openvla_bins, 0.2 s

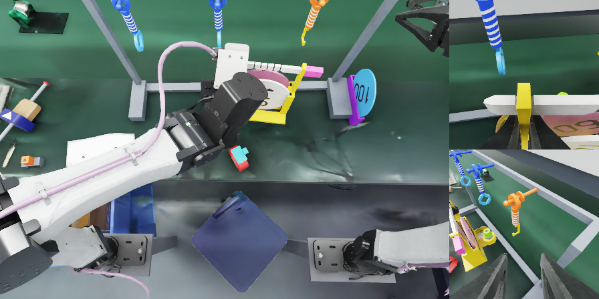R 313 -233 430, -69 -45 57, 64 -74 19, 31. L 15 -164 544, 12 -76 64, 99 12 -4, 7. Camera 715, -2 -30 -95

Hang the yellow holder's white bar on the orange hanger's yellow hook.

128 128 127 128 128 128 91 149 122 138 128 127 125 0
